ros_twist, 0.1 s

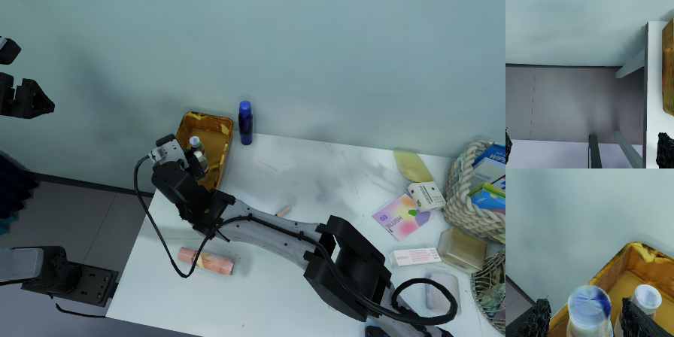R 310 208 155, 77 58 -28, 62 -78 9, 48. L 275 446 322, 49 1 -87, 2 -100 1, 94. Camera -5 -52 710, 49 9 -87, 18 -98 0

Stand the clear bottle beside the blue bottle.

right_twist: {linear: {x: 0.012, y: 0.003, z: -0.014}, angular: {x: -0.03, y: 0.00, z: 0.01}}
right_gripper: {position: 0.047}
left_twist: {linear: {x: 0.000, y: 0.000, z: 0.000}, angular: {x: 0.00, y: 0.00, z: 0.00}}
left_gripper: {position: 0.094}
